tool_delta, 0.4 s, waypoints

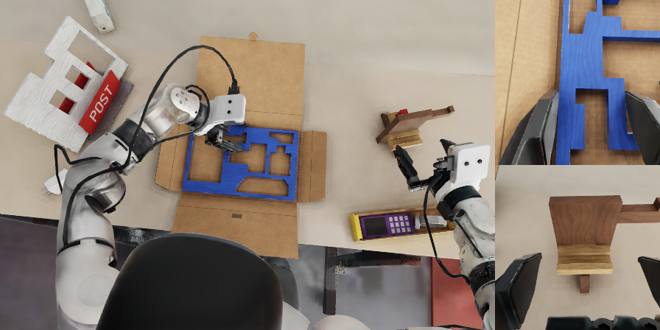R 313 590 212, -18 43 88, 98 0 20, 79. L -12 671 264, 68 73 -7, -9 -2 -100, 49. Camera 684, 0 96 29, 100 0 0

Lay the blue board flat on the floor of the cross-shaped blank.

R500500500500500500501 L499501501500500500512
